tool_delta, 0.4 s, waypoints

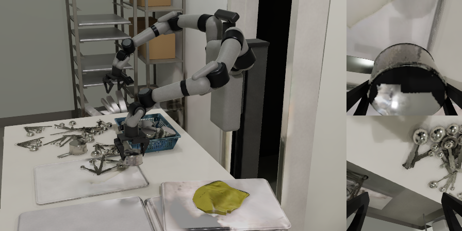R -321 632 2142, -22 96 14, -57 -1 -82, 89. L -163 720 1505, 2 100 -1, 90 -1 44, 82. Camera 840, 0 34 94, 100 0 0

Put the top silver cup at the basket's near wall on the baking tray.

R500500500500500500501 L503494576501501501459
